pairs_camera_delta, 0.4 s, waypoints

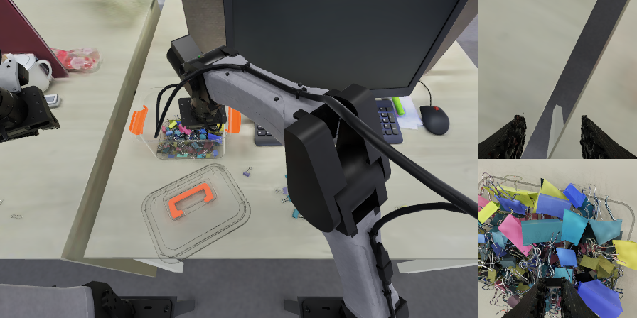R -101 -91 604, -24 20 95, 96 -12 27, 13. L -398 -67 475, -17 14 98, 91 -37 21, 40. Camera 564, -1 -50 -86

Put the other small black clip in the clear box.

R: position x=-6 y=-6 z=+13 rotation rx=+1.4 ry=+0.2 rz=+0.6 grip=-4 | L: position x=+0 y=+0 z=-1 rotation rx=-0.4 ry=+0.0 rz=+0.0 grip=-1
